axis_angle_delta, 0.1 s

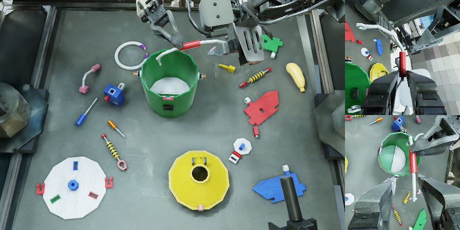R 52 -58 303, 16 57 -81, 91 24 35, 33. L 74 4 266, -69 -68 -24, -41 9 91, 12. Camera -374 3 836, 44 2 -90, 3 -100 -1

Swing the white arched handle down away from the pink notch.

right position: 0.4 0.6 0.4; rotation: 1.00 -0.07 0.04 1.2; gripper: 3.2
left position: -0.8 -0.1 0.3; rotation: -0.46 0.86 0.21 2.2; gripper: 0.0
